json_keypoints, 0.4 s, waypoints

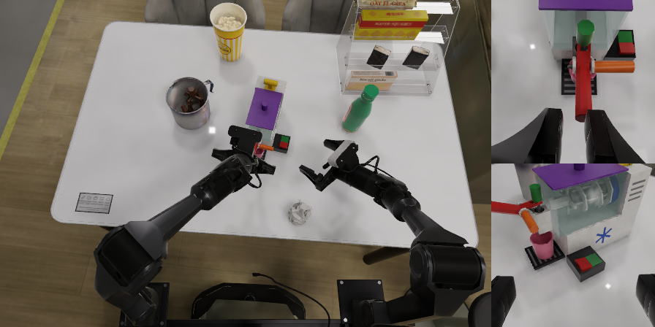R 388 -141 141, 58 70 -42, 77 -64 -1, 89. L 370 47 152, 55 -13 -82, -24 -97 -1, 15. Camera 13 40 978, 38 1 -92, 6 -100 1
{"right": {"points": [318.9, -225.2, 191.2, 346.4, -106.3, 141.5, 430.1, -175.9, 140.7]}, "left": {"points": [304.0, 62.6, 251.2, 366.2, 30.5, 152.2, 374.7, 64.1, 152.7]}}

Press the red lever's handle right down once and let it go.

{"right": {"points": [319.0, -225.3, 191.1, 346.3, -106.2, 141.2, 430.5, -176.3, 140.4]}, "left": {"points": [312.8, 154.6, 249.6, 325.2, 65.9, 158.7, 375.9, 134.2, 140.5]}}
